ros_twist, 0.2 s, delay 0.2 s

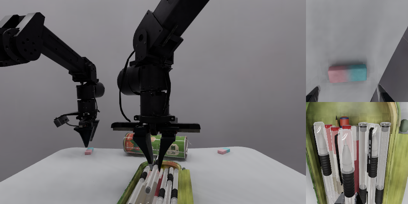R 290 -5 57, 0 0 -100, -15 -99 0, 11. L 535 227 42, 7 -1 -100, 98 17 6, 60. Camera -28 -8 190, 100 2 -3, 2 -100 -1

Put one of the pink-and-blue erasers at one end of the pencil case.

right_twist: {linear: {x: 0.004, y: 0.002, z: -0.039}, angular: {x: 0.00, y: -0.02, z: 0.00}}
right_gripper: {position: 0.007}
left_twist: {linear: {x: 0.005, y: -0.004, z: -0.081}, angular: {x: 0.00, y: 0.04, z: 0.00}}
left_gripper: {position: 0.060}
